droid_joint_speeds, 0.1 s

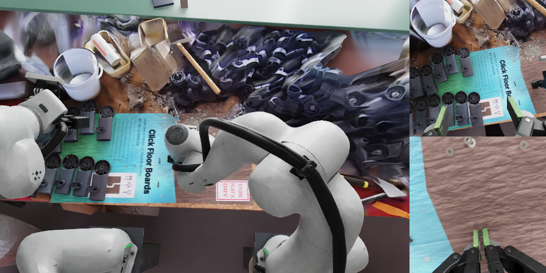R joints 20 25 25 -136 -27 157 68, 330 62 15, 0 0 -100, 3 -100 0, 8. L joints 5 -63 6 -161 1 126 11, 345 363 400, 46 0 -89, -2 -100 -1, 87. Camera 33 -35 1141, 35 2 -94, 4 -100 -1

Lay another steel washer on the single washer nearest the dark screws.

[-0.07, -0.14, 0.17, 0.00, 0.16, -0.14, -0.06, 1.00, 0.00, 0.00, 0.00, 0.00, 0.00, 0.00, 0.00, 0.00]
